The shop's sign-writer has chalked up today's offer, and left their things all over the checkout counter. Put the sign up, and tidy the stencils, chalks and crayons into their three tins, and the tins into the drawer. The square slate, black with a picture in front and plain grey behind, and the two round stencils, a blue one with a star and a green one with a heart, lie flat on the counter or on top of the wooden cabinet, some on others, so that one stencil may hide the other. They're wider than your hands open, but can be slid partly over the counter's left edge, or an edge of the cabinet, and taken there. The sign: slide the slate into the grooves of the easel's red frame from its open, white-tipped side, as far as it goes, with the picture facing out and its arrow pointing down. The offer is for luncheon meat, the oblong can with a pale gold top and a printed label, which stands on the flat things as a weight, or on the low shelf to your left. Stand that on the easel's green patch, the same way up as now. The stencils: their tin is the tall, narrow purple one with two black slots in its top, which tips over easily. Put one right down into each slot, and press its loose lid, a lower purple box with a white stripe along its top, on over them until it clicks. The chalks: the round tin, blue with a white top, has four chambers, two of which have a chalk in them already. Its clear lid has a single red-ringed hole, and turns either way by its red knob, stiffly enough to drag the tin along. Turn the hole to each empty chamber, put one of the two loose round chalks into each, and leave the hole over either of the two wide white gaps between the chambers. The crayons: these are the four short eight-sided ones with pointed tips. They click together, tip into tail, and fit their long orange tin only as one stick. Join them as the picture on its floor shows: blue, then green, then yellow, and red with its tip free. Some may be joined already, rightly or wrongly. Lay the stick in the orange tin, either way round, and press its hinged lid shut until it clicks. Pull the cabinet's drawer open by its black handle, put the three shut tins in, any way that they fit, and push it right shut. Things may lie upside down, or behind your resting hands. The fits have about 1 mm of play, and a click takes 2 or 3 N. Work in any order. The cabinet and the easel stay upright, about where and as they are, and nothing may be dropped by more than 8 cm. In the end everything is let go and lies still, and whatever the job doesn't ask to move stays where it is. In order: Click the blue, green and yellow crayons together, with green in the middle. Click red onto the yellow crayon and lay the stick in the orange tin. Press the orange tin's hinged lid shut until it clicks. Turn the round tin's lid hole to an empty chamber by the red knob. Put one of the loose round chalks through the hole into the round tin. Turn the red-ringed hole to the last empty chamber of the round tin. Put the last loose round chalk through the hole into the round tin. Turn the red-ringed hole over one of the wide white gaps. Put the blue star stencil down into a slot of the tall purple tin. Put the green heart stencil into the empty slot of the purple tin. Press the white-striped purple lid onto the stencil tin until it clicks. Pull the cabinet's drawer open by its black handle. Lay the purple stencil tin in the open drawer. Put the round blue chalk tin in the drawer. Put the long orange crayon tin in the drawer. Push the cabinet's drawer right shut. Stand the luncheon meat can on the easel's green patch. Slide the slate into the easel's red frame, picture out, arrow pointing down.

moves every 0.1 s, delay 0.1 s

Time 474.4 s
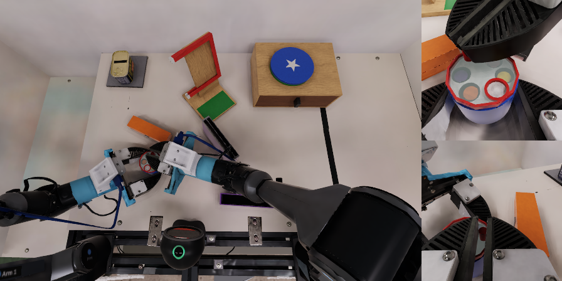C573 R458626278409532526528500596009 L459638275573550546553501415064

R502500499 L498506497498500502490
L498506497498500502490
L498506498498500502490
L498506497498500502490
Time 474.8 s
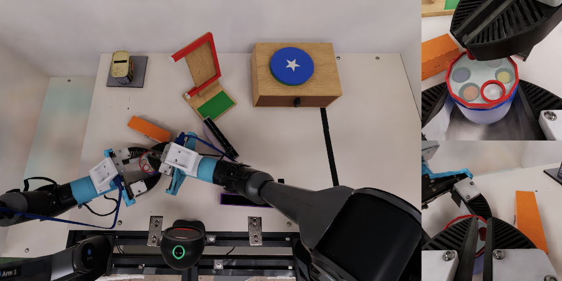C573 R459626278409533526528500596009 L459638275573550546553501415064

L498506497498500502490
L498506497498500502490
R500500500500500500522 L498506497498500502490
R500500500500500500522 L498506497498500502490
R500500500500500500514 L498506497498500502490
L498506498498500502490
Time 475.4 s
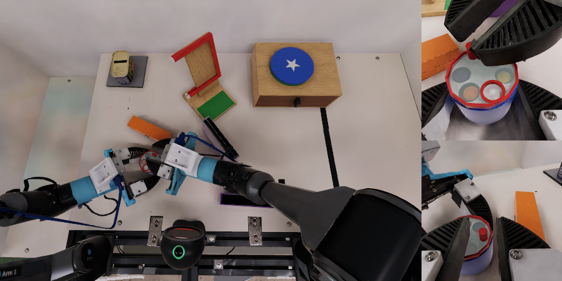C573 R459625278409533527528500596029 L459638275573550546553501415064

R504495498 L498506497498500502490
R509489497 L498506497498500502490
R512484496 L498506497498500502490
R513483495 L498506497498500502490
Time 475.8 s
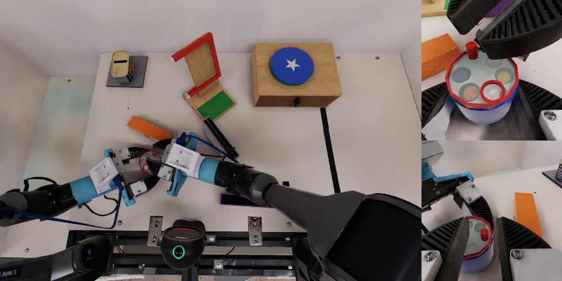C573 R461622277409532527528500596030 L459638275573550546553501415064

R510490497 L498506497498500502490
R505496499 L498506497498500502490
R502501500 L498506497498500502490
R502502500 L498506497498500502490
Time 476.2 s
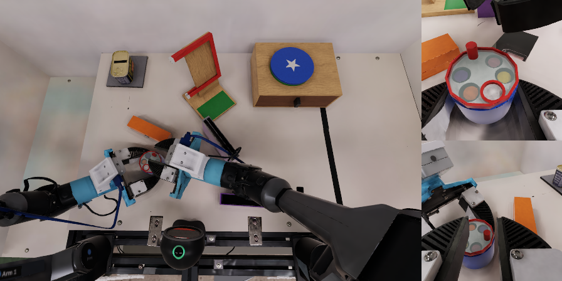C573 R463619276409532526528500596030 L459638275573550546553501415064

L498506497498500502490
L498506497498500502490
L498506497498500502490
L498506497498500502490
L498506497498500502490
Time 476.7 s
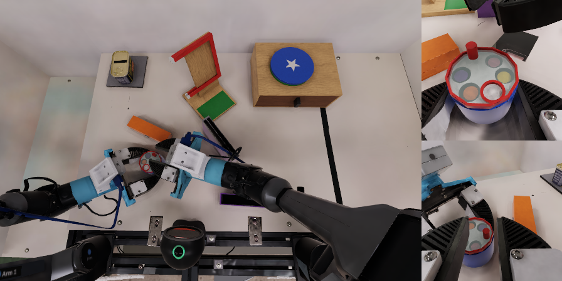C573 R463619276409532526528500596030 L459638275573550546553501415064

L500503499
L502501500499499501490
L502500500
L502498501500499499490
L501498501
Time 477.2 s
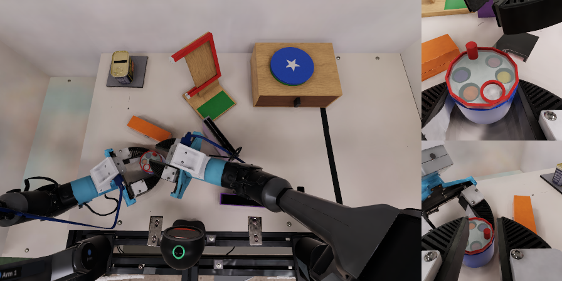C573 R463619276409533526528500596030 L460638275573550546553501415064

hold
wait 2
L501500500500500500527
L501500500500500500527
L502498500500500499519
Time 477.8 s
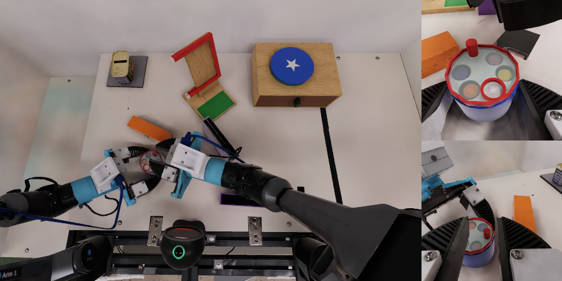C573 R463619276409532526528500596030 L459639275572552546554501416086

L503496500
L503496499
L503496499
L503496499
L494487495504495498500
L485478490507490498500
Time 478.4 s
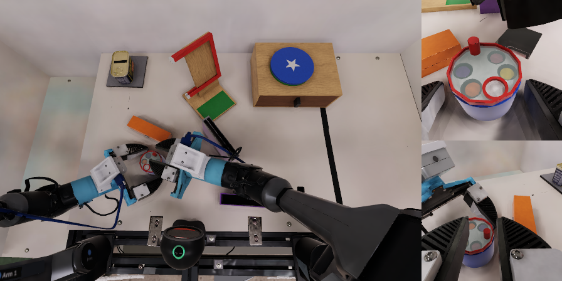C573 R463619276409533526528500596030 L459638275571552547555501416089

L478471488510486498500
L477469487512485499500
L486478491509491499500
L495487496505496499500
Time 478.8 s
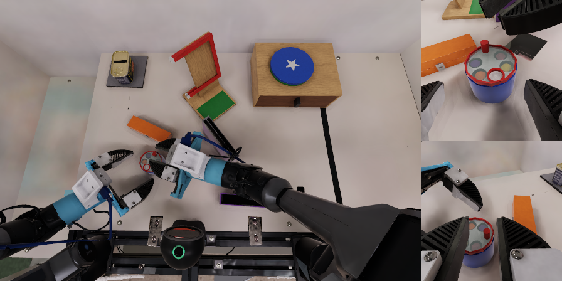C573 R463619276409533526528500596030 L452631271563547562567507426089

L500493500503500499500
L499494502
L500495501
L500495501
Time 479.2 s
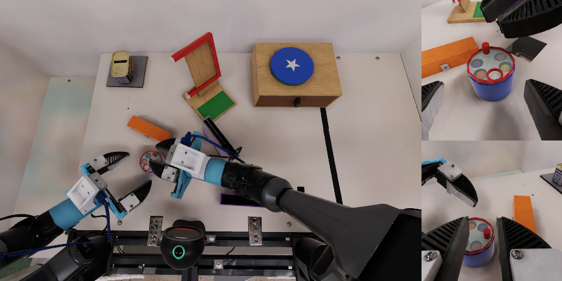C573 R463619276409533526528500596030 L451630270562545564568508428089

L500496501
L500497501
L499498501
hold
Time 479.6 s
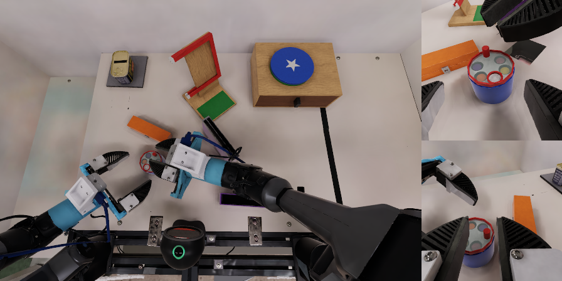C573 R463619276409533526528500596030 L452628270563544564568509427089

hold
hold
R506487507502503501540
R512475513505506501540
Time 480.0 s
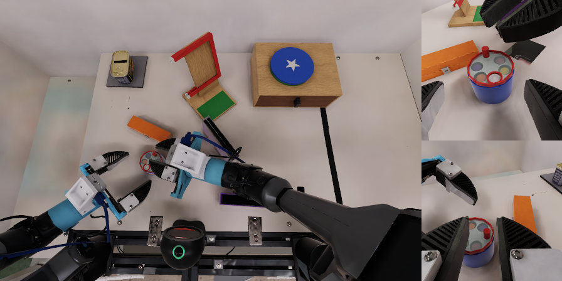C573 R464619276409532527528500596043 L452628270563544564568509427089

R529468530506514498533
R542469544505520495513
R554476555502525492500
R558483558500527490500
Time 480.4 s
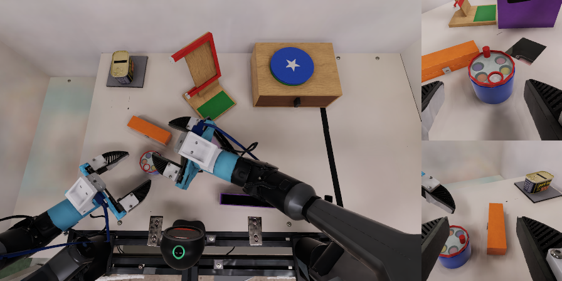C573 R473609286415533542542493591075 L451628270563544564568509427089

R560487559497528489500
R559487560496528490500
R560489560494528491500
R561491558493527492500
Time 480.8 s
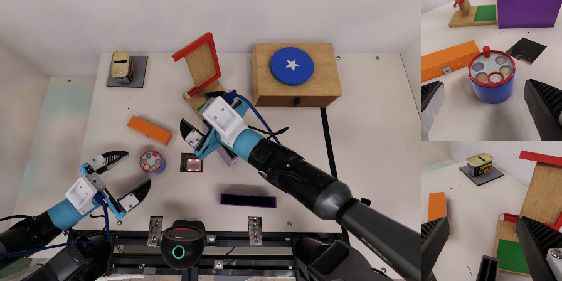C573 R495605308440545566569488571075 L451628270563544564568509427089

R562493557490527493500
R562495556489526493500
R561500555487525495500
R562503554485525496500
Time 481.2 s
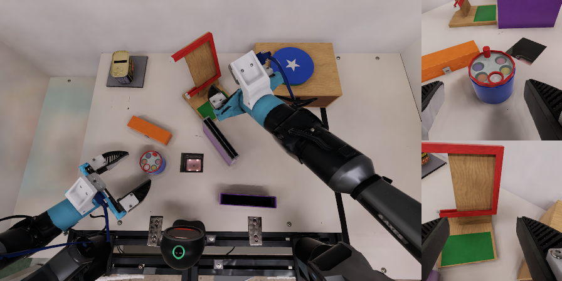C573 R513603325463555575585488551075 L451628270563544564568509427089

R562505553484524498500
R562506552484523499500
R561508551484521501500
R560509550485520502500
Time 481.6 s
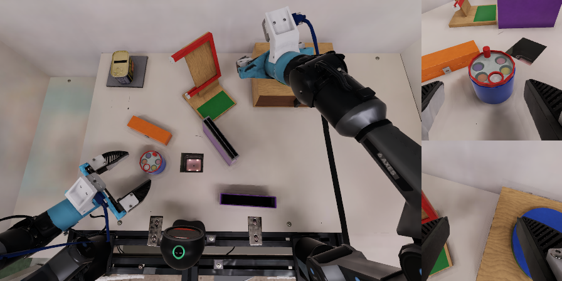C573 R537604346488569571597492524075 L451628270563544564568509427089

R556511547486517504500
R552512544488515505500
R541517535490511504500
R530520528491508504500
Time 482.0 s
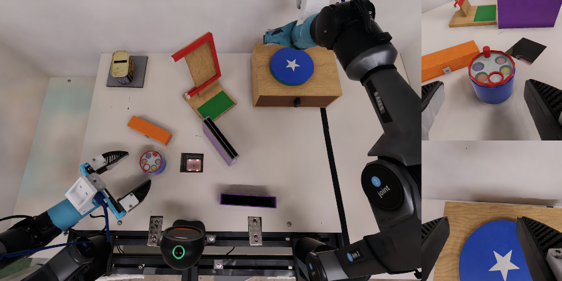C573 R554606360498577563600498506075 L451628270563544564568509427089

R515515516494504503500
R504509507497501502500
R496502502
R495499503
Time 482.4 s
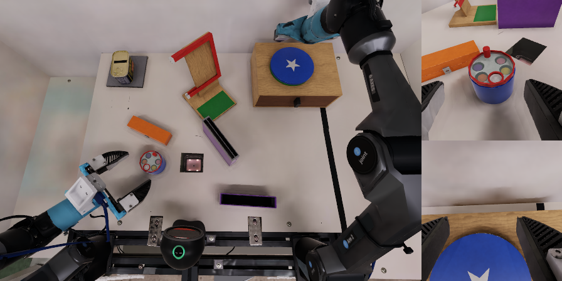C573 R561611365501582558600500499075 L451628270563544564568509427089

R495499503
R495499503
R496500502
R497501501
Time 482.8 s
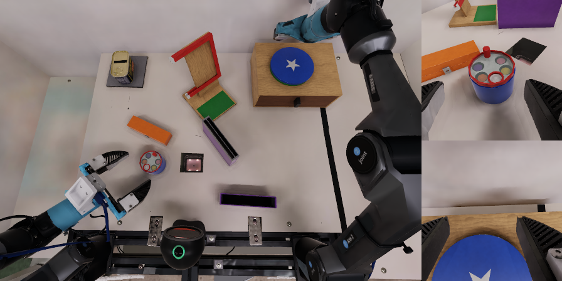C573 R560611366500581558600500500075 L451628270563544564568509427089

R497501501
hold
hold
hold
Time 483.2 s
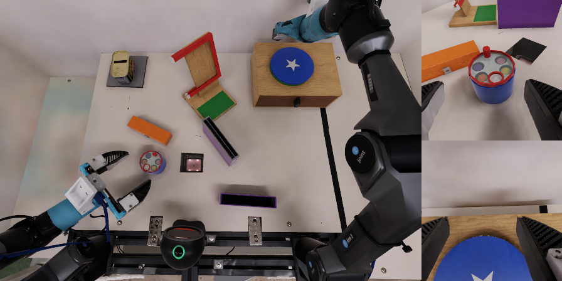C573 R560611366499581558600501501075 L451628270563544564568509427089

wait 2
R500508499
R500516500
R499523500
R499525500
R499517501
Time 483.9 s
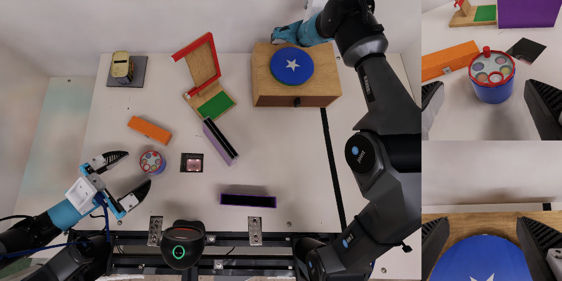C573 R559617365499582558600501501075 L451628270563544564568509427089

R499509501
R500503501
hold
R501502501
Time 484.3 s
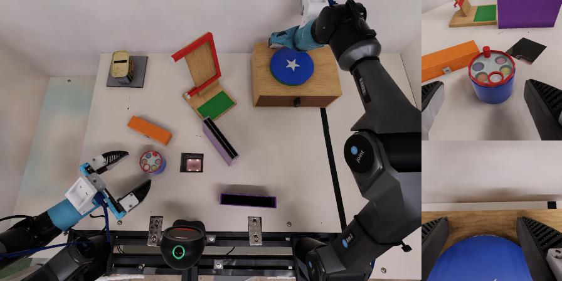C573 R559619366499582558600501501075 L451628270563544564568509427089

R501502500
hold
hold
hold
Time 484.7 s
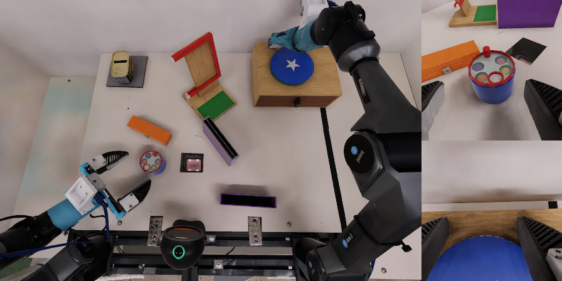C573 R559619366499581558600501501075 L451628270563544564568509427089

hold
R501500491
R500501483
R500501477
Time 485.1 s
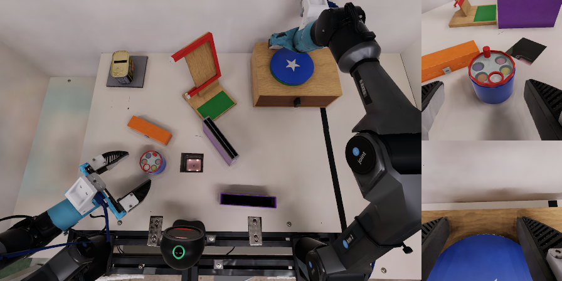C573 R559619364499581559600501501075 L451628270563544564568509427089

R500502474
R499502482
R499503490
R500504495
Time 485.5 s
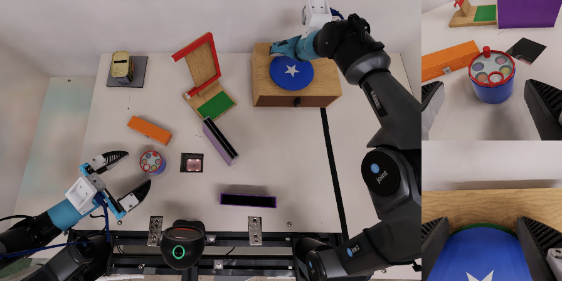C573 R559618358499580560600501501075 L451628270563544564568509427089

R500504496
R500500498
R500496499
R500493501
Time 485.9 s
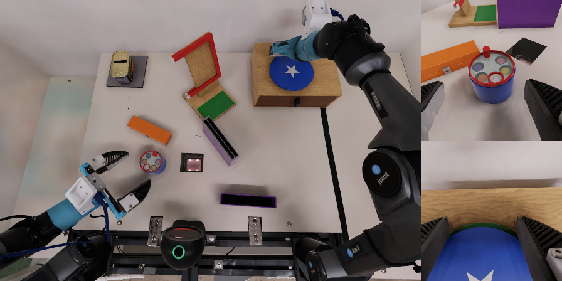C573 R559618358499580559600501501075 L451628270563544564568509427089

R500489503
R500490504
R499493505
R499496504
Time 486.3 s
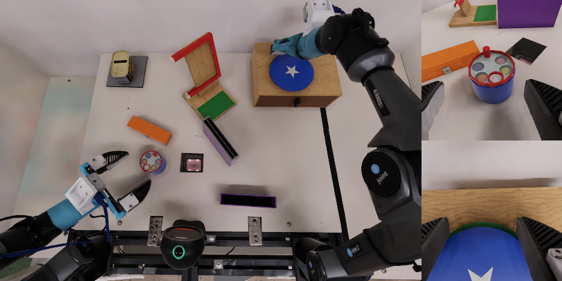C573 R559616358499582558600501500075 L451628270563544564568509427089

R499497504
R499497504
R499497504
R499497503
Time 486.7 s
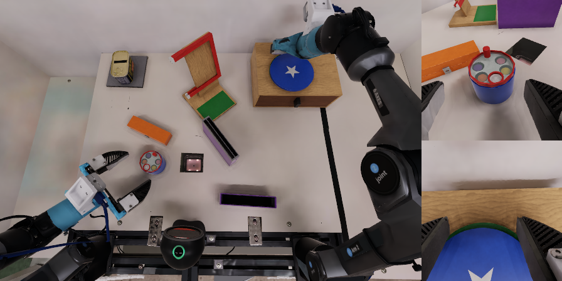C573 R559616358499581558600501500075 L451628270563544564568509427089

R499498502
hold
hold
hold
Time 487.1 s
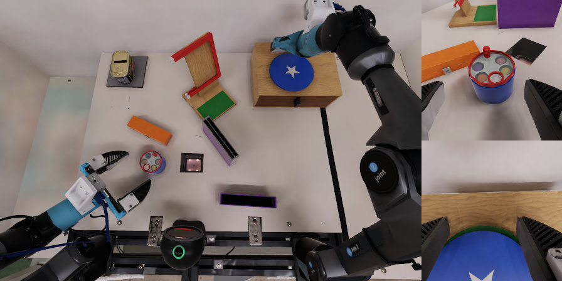C573 R559615359499581558600501500075 L451628270563544564568509427089

hold
R500503500
R501507500
R501506500
R501506500
R501505500
R501504500
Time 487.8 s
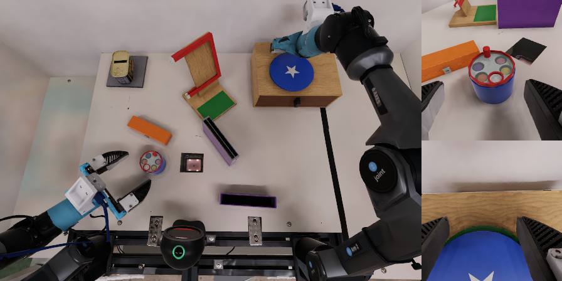C573 R559616359499581558600501500075 L451628270563544564568509427089

R501504500
R501503500
R501503500
hold
hold
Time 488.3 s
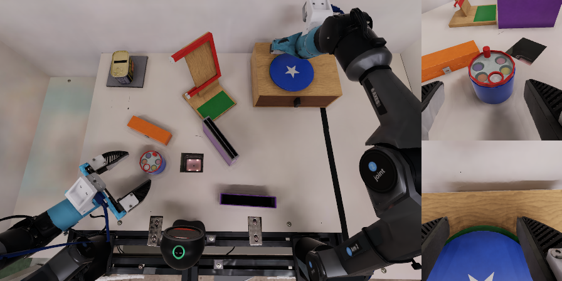C573 R559617359499581558600501501075 L451628270563544564568509427089

hold
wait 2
R500500494
R500501488
R500500484
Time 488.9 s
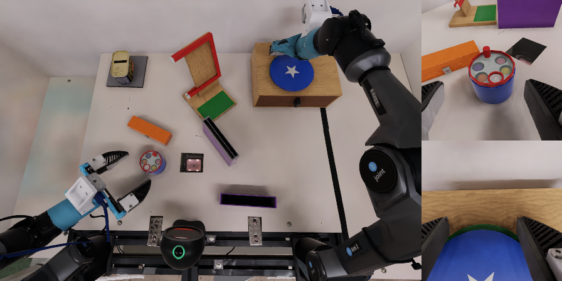C573 R559618358499581558600501501075 L451628270563544564568509427089

R500498482
R500499481
R500500480
R500501479
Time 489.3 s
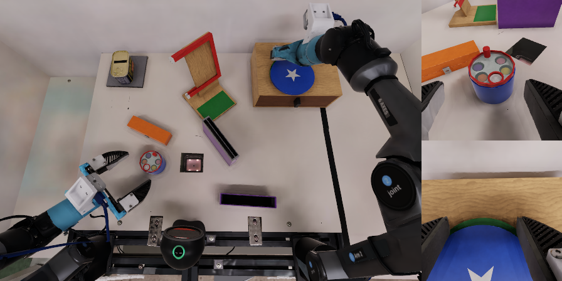C573 R559617353499580560600501501075 L451628270563544564568509427089

R500502478
R500503478
R500504478
R500504483497500499500
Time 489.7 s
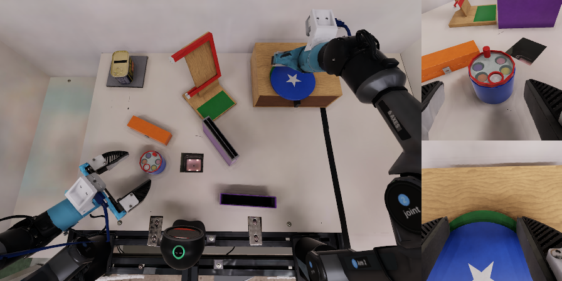C573 R559616348498579561600501501075 L451628270563544564568509427089

R500505488496500499500
R500505492496500499500
R500505492497500499500
R500505492497500499500
R500505492496500499500
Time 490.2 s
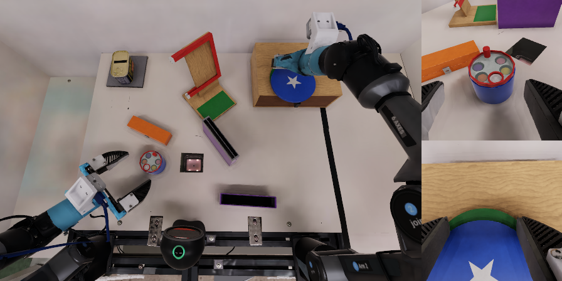C573 R559616346498579561600501501075 L451628270563544564568509427089

R501505493497500499500
R501505494497500499500
R501505496
R501505496
